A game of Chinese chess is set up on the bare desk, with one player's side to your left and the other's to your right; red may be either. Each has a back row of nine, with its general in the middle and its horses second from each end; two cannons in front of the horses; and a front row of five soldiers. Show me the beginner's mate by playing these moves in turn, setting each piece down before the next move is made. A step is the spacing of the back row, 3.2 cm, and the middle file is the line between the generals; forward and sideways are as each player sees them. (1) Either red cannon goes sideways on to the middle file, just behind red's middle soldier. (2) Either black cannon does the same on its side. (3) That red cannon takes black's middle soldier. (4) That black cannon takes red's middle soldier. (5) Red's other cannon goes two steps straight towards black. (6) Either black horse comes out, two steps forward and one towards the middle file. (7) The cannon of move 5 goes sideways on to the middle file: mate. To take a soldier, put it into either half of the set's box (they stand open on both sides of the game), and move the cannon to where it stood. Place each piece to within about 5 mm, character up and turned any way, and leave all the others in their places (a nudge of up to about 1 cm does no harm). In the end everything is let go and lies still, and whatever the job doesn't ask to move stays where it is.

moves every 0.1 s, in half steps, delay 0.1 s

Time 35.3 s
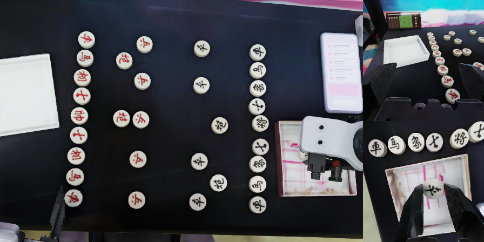C577 R570668276464593504516501599025e583605232 L469655264516528595599500483082e456623178

R502540497
R503532495
R503524495
R503516495499498497514
R501512496498498499511
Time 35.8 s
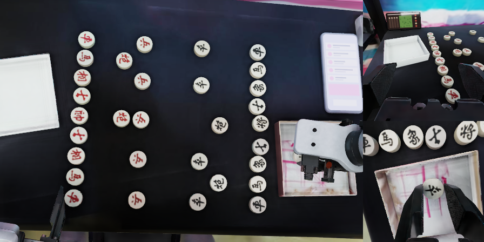C577 R570674276465593505516501599029e583608233 L469655264516528595599500483082e456623178

R499490494498498499506
R499470494
R498462496
R493466500
R480482501
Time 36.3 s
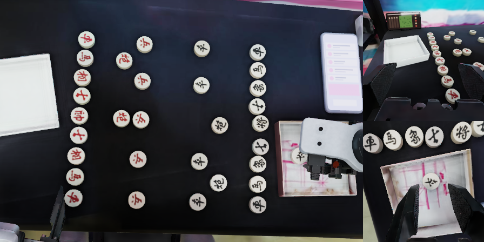C577 R571668275466594505516501599035e583605232 L469655264516528595599500483082e456623178

R468494505499502502500
R434500511499504504500
R407502517500508507500
R381504519500508510500
R374504519502510508500
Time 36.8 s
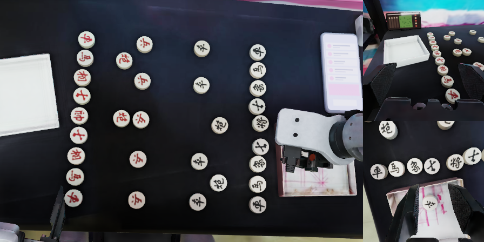C577 R556667278462593506519501598035e581607235 L469655264516528595599500483082e456623178

R370512521500510507500e470556545
R373520520500508507500e456566550
R378516526504510505500
R386510529506512502500
R380506528505510503500
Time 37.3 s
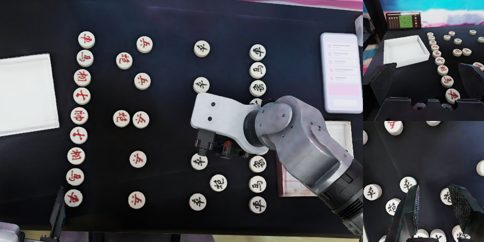C577 R526670284456589509525502597035e571618246 L469655264516528595599500483082e456623178

R379504525502510504500
R389504524502510504500
R397506524502510504500
R426508520503508502500
R448508516504506501500
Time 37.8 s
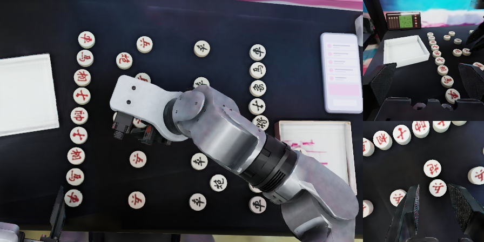C577 R501671288452587512531504595035e555625255 L469655264516528595599500483082e456623178

R476512510
R486512507
R491506506506498499500
R488502499504496501500
R489500498504494501500
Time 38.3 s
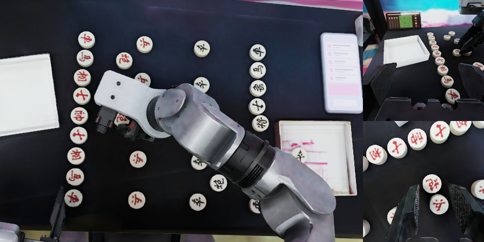C577 R499673290453587514535503594035e551627256 L469655264516528595599500483082e456623178

R489498498504494501500
R489498498
R491498499
R491498499
R494498498
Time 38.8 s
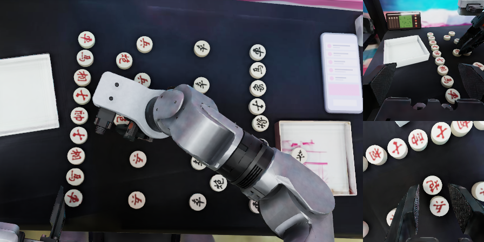C577 R498674289453587515533502594035e551627255 L469655264516528595599500483082e456623178

R496498499
R497498501
hold
hold
R499510502
R499522502
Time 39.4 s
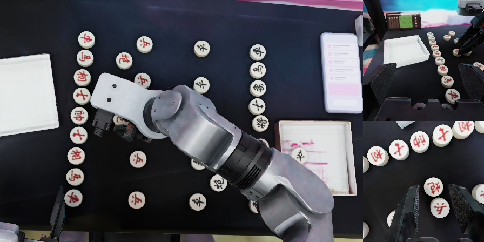C577 R497674289453587515532501595035e550627255 L469655264516528595599500483082e456623178

R500524500
R503520499
R503512499
R503508499
R502506497
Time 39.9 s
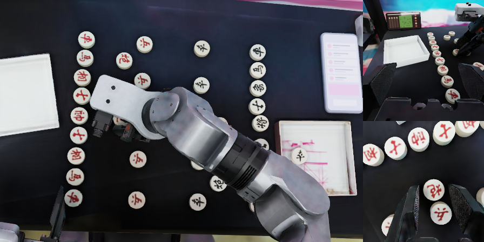C577 R497676290453587515532501595035e550628255 L469655264516528595599500483082e456623178

R502504497
R502504497
R502504497
R502502497
hold
R501502498498502499484
R501502498498502499484
R501502498498500499491
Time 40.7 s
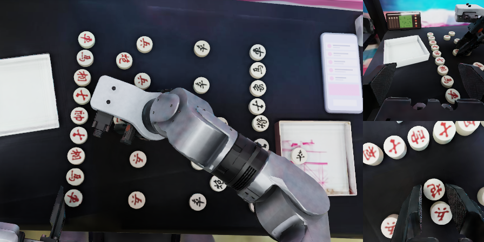C577 R497677290453587516533501595025e550628255 L469655264516528595599500483082e456623178

R501502498500500500495
R501502498500500500495
R501502498500500500495
R501478498498500499488
R501456498
R514456500
R525466502
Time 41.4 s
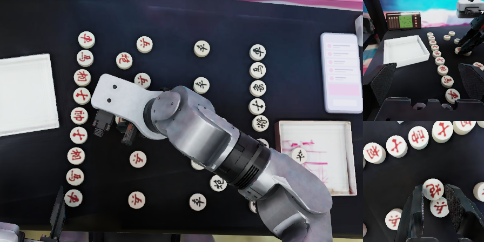C577 R499673289455588515533501594025e553626255 L469655264516528595599500483082e456623178

R568480503
R599484499
R616488499504498505490
R606488497504494508490
R577494504504494508490
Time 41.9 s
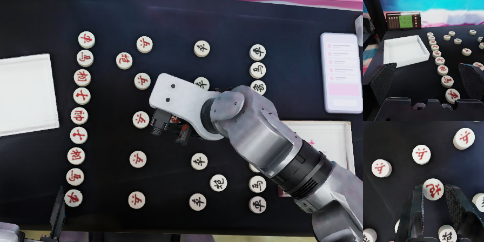C577 R523672288456589514535503594025e566622250 L469655264516528595599500483082e456623178

R549498509506496506490
R522508510505498503505
R513514509
R503514509
R502516508
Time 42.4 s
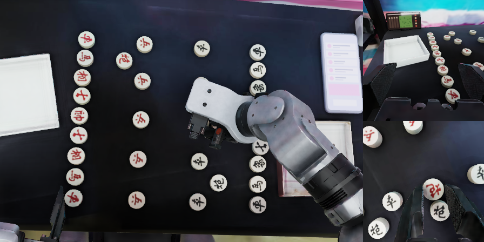C577 R529675288453587513533503594025e572621245 L469655264516528595599500483082e456623178

R503510509
R503504507
R503500507
R503498507
R502496508
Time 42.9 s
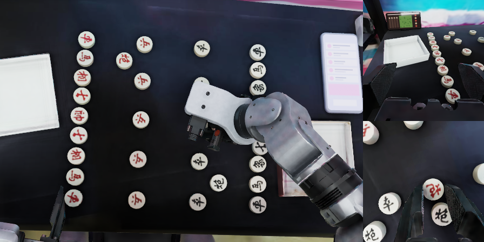C577 R529677288453587513533503594025e571622245 L469655264516528595599500483082e456623178

R502496508
R501496506
R501496506
R499496504
hold
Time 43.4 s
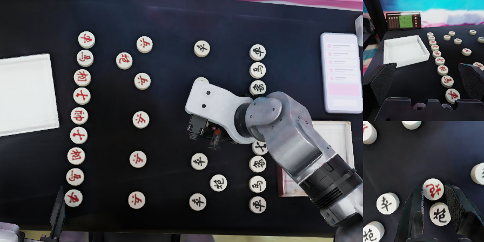C577 R529677289453587514533503594025e571622245 L469655264516528595599500483082e456623178

hold
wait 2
R500500500500500500514
R500500500500500500511
R500478500500500500506
R500458500
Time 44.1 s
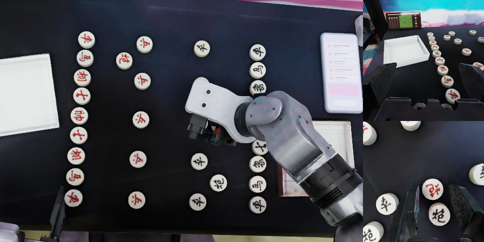C577 R529675289453587515533501594035e571622245 L469655264516528595599500483082e456623178

R487464498
R473482494
R441496494
R416498496
R402502494
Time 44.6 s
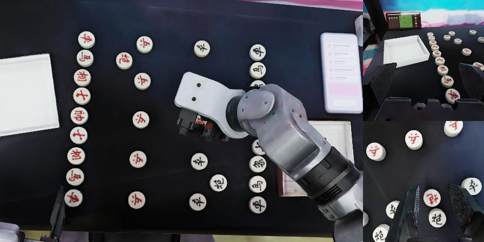C577 R520670290452586516532500595035e568621249 L469655264516528595599500483082e456623178

R408508493
R434512494
R462516496
R487520498
R494520498
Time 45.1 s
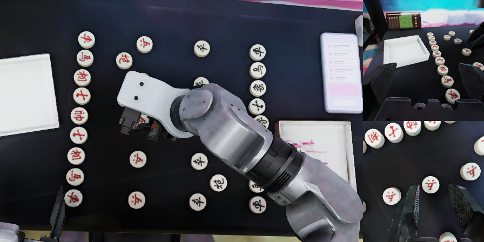C577 R506671289453587515533502594035e558625254 L469655264516528595599500483082e456623178

R497514498
R496510495
R499506494
R498506496
R496504495
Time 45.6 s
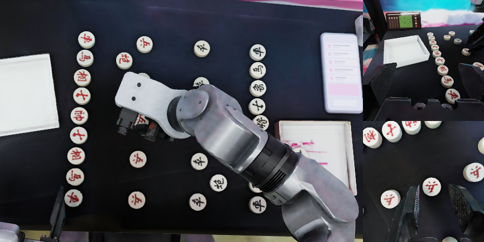C577 R506673290453587515533502594035e557626254 L469655264516528595599500483082e456623178

R498504496
R498504496
R498502496
hold
hold
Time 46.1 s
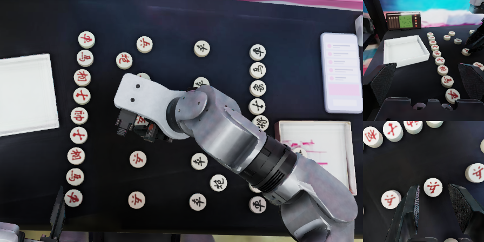C577 R505673289453587514533502594035e557626254 L469655264516528595599500483082e456623178

hold
R500514500
R498526499
R499524502
R501516503
R502508504
R502504501
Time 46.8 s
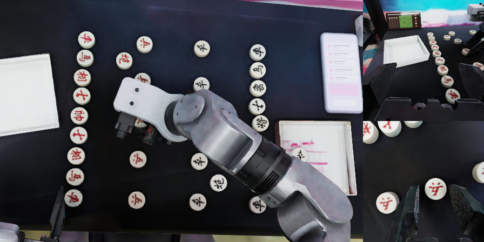C577 R505677289453587514532502595035e556627253 L469655264516528595599500483082e456623178

R503504499
R503504499
R503504499
R503504499
R504502498
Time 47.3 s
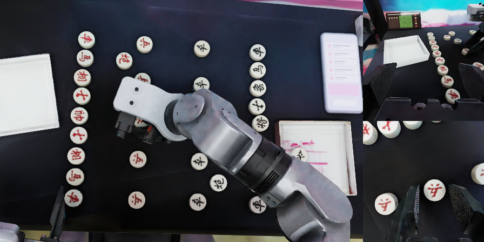C577 R505677289452587515532502595035e556627253 L469655264516528595599500483082e456623178

R504502498
R503502499
R501502498
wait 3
R504502498
R504502498
R504502498500500500484
R504502498500500500484
R502502497500500500491
R501502496497500501495
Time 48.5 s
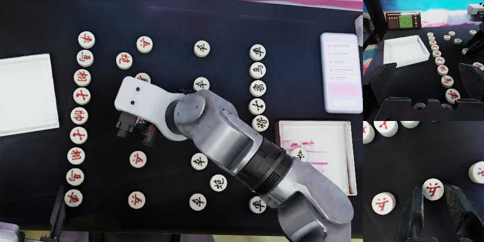C577 R505677290453587516533500594025e556627253 L469655264516528595599500483082e456623178

R501502496497500501495
R501502496497500501495
R501478496497500501488
R501456496
R511444498
R513438502504502505490
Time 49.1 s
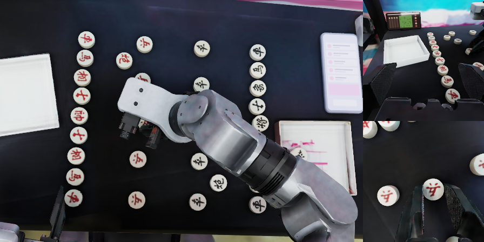C577 R508673288455588514534502594025e560626252 L469655264516528595599500483082e456623178

R548448494504506505490
R575454485506510506490
R601468479506512506490
R599472478506512509490
R603474483509512508490
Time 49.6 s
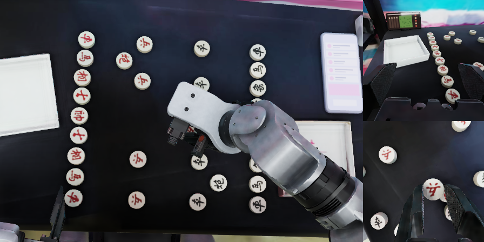C577 R529669283459589517544503590025e572620242 L469655264516528595599500483082e456623178

R603474487509512508490
R603474490512510508490
R607474492512512508490
R614474495513514506490e523466434
R616474496513514506490e514472444
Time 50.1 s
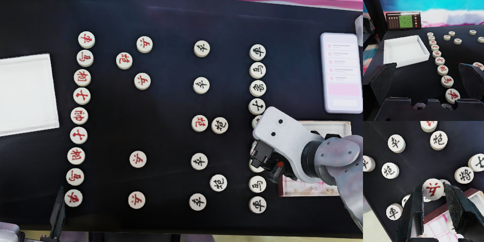C577 R556669274459589521556506583025e584612225 L469655264516528595599500483082e456623178

R617476502515514503490
R618476505516512498490
R588484506513508499490
R565490508511506498490
R535490509508502498490
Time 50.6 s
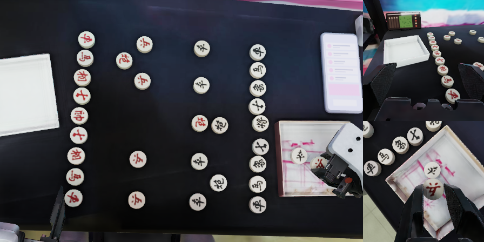C577 R577668272460587529564503577025e585609218 L469655264516528595599500483082e456623178

R516492508
R506490509
R504490508
R503490509
R503490509
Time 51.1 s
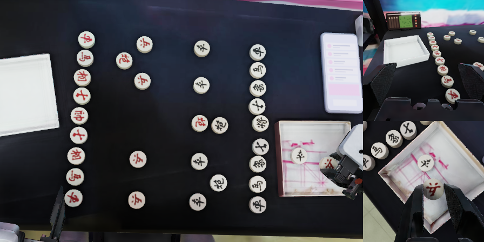C577 R579668272460587530564503577025e585610218 L469655264516528595599500483082e456623178

R504492508
R502494504
R502496501
hold
hold
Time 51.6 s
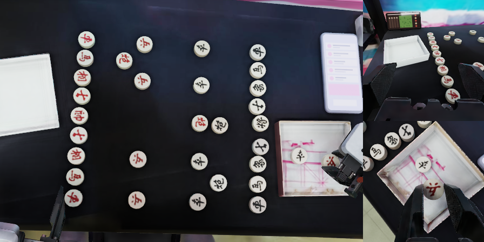C577 R579667273461587531564501577025e585610218 L469655264516528595599500483082e456623178

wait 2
R500514500500500500505
R499528502
R500540500
R503544495
R502534497
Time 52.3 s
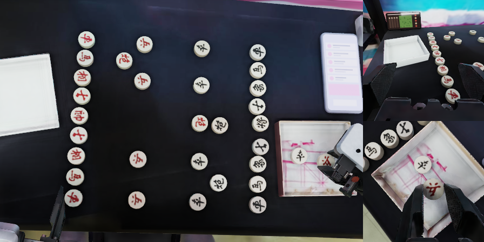C577 R579672273460586531564501577025e584612218 L469655264516528595599500483082e456623178

R501524496
R499514497498500499514
R498508499497500501512
R498486499497500501507
R497468498
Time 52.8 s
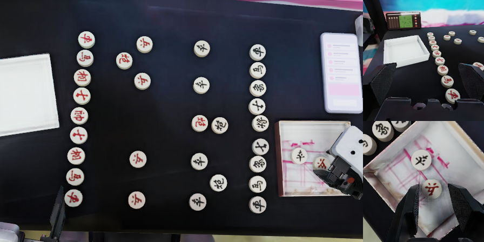C577 R580674273462587531564501577036e584614219 L469655264516528595599500483082e456623178

R494458498
R491458503
R481476507
R472488510
R443498520
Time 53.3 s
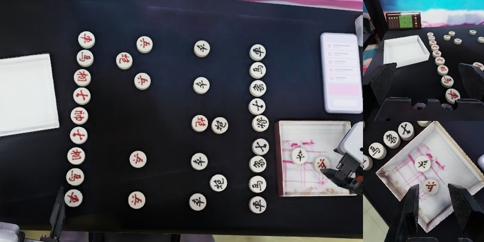C577 R578667273461587530563501578036e585610219 L469655264516528595599500483082e456623178

R421500528
R400502534
R393508529
R390510527
R391510525
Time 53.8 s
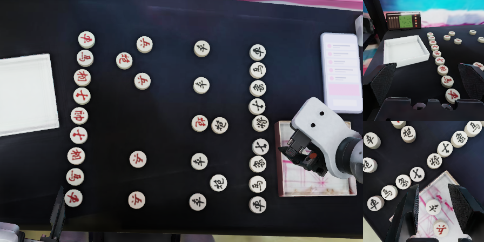C577 R557666283460586532563500578036e582615226 L469655264516528595599500483082e456623178

R398524523
R406538521e451562554
R433536513e457550539
R459524514
R487518508
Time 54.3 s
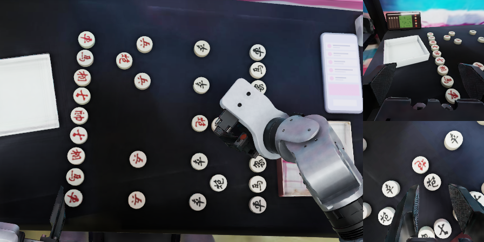C577 R539671287460587530563503577036e575625236 L469655264516528595599500483082e456623178

R488518504
R493512503
R492506502
R492502502
R492500502
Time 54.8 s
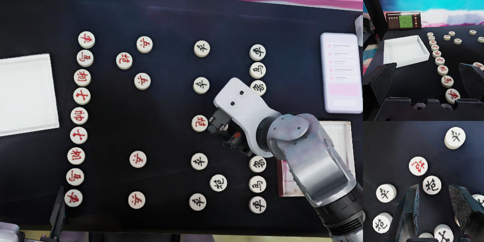C577 R538673288461587529564502577036e574626237 L469655264516528595599500483082e456623178

R492500502
R490500500
R494498501
R494498501
R497498501
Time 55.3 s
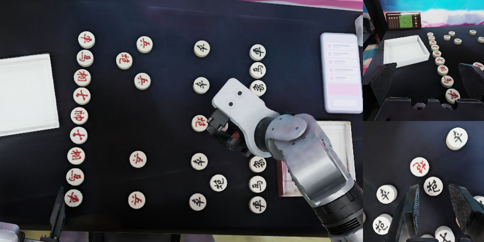C577 R538673288461587529563503577036e573626237 L469655264516528595599500483082e456623178

hold
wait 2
R500512500
R502524501
R502526501
R503522499
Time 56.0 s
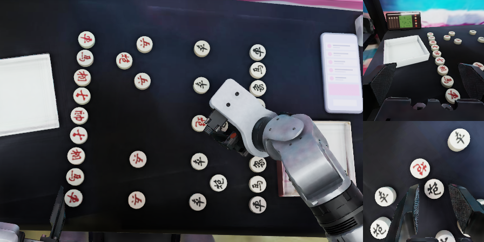C577 R537676288461587530563502578036e573627237 L469655264516528595599500483082e456623178

R501512498
R501506498
R502504497
R502504497
R501504498
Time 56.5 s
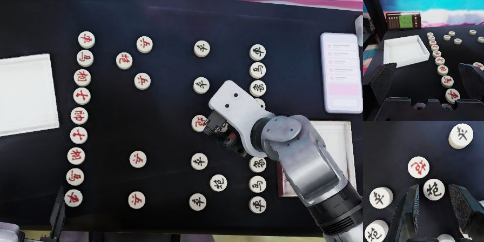C577 R537677288461587530563502578036e573628237 L469655264516528595599500483082e456623178

hold
hold
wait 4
R502502497
R502502497
R502502497500500500483
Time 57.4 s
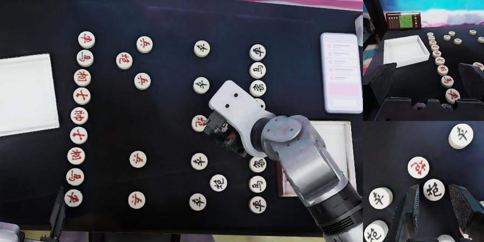C577 R537677288460587530563502578036e573628237 L469655264516528595599500483082e456623178

R502502497500500500483
R501502496500500500491
R501502496497500501495
R501502496497500501495
R501502496497500501495
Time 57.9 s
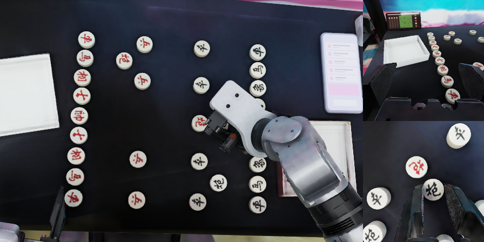C577 R538677289461587531563501577025e573627236 L469655264516528595599500483082e456623178

R501478498500500500488
R501456498
R481454504502502501490
R457462514505504503490
R418476514505510503490
